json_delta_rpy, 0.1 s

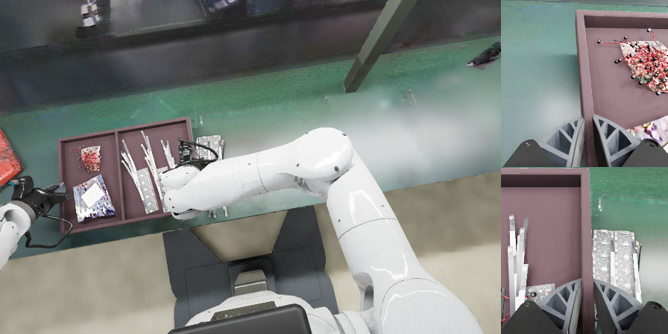R 415 100 82, 53 -1 -85, -1 -100 0, 10. L 417 491 86, 58 -12 -81, -6 -99 10, 12. Camera 145 -25 958, 25 -4 -97, -18 -98 0

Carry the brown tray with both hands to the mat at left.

{"right": {"position": {"x": 1.6, "y": 12.6, "z": -3.4}, "grip": 0.00}, "left": {"position": {"x": 0.8, "y": 12.6, "z": -2.7}, "grip": 0.00}}
